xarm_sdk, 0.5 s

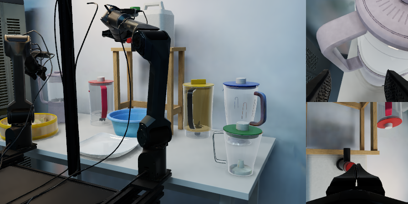R 307 9 436, 87 35 -34, -37 93 0, 0. L 341 557 251, 65 18 -74, 18 -98 -8, 49. Camera -817 -725 421, 87 46 -18, 47 -88 -1
right.set_servo_cartesian([306.8, 9.4, 436.4, 179.8, 70.0, -158.3])
right.set_gripper_position(0)
left.set_servo_cartesian([341.1, 556.6, 251.4, -173.7, -41.7, 6.2])
left.set_gripper_position(419)

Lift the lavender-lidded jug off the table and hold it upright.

right.set_servo_cartesian([306.8, 9.5, 436.5, 179.7, 70.0, -158.3])
left.set_servo_cartesian([347.5, 580.8, 242.2, -180.0, -43.7, 18.4])
left.set_gripper_position(395)
